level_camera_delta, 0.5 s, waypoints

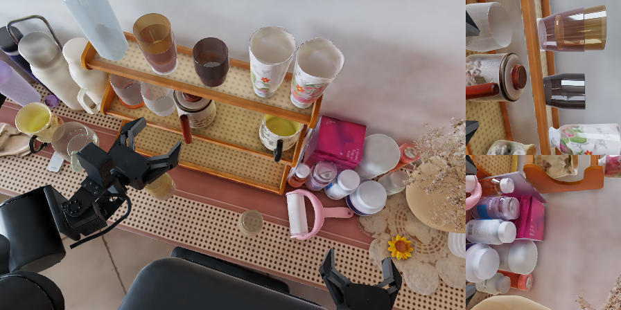R 253 635 11, 15 27 95, 99 0 -15, 104. L -145 568 239, 54 19 82, 83 3 -55, 86. Camera 814, 0 95 32, 100 0 0

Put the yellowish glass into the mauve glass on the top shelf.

R500500500500500500501 L451634434501493496501
